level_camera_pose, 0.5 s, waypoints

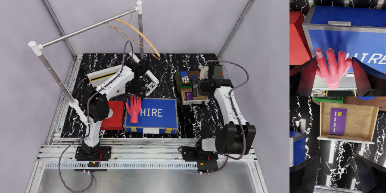R 319 789 481, -9 85 52, 99 1 15, 67. L -52 812 457, 1 100 1, 100 -1 1, 63. Camera 947, 0 86 50, 100 0 0
R580697370491585552599501515067 L487703364501600501600499501063

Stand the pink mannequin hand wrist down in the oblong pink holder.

R580697370491585552599501515068 L486703363500600500600500501047
